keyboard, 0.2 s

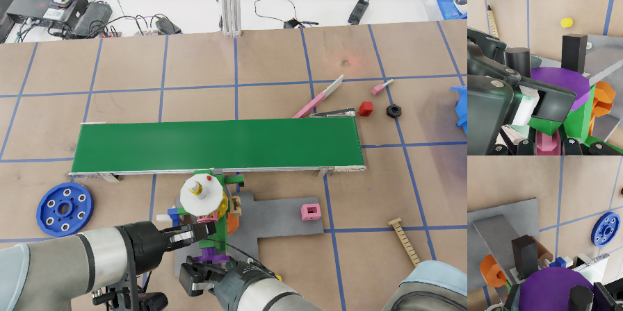R -68 554 42, -50 78 37, -85 -52 -5, 72. L -78 550 98, 63 71 31, -74 67 -4, 22. Camera 807, -4 91 41, 100 5 0

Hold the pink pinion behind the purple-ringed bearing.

R> x40 L> x22
